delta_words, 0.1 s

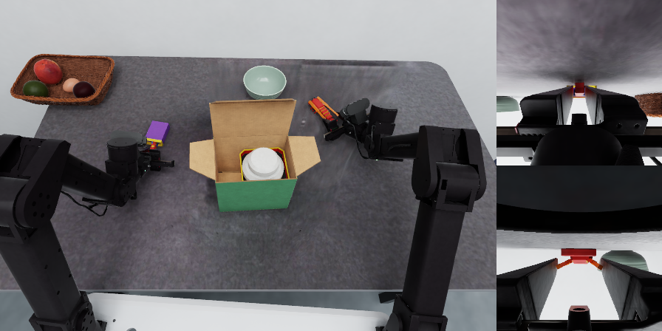R 278 699 610, -44 44 78, -87 1 -50, 52. L -258 704 476, 7 58 81, -100 -1 9, 17. Camera 717, 2 85 53, 100 -3 0

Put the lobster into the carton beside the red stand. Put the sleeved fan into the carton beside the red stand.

R down 6 near 1 tipnear 1 close 42 L right 0 close 17
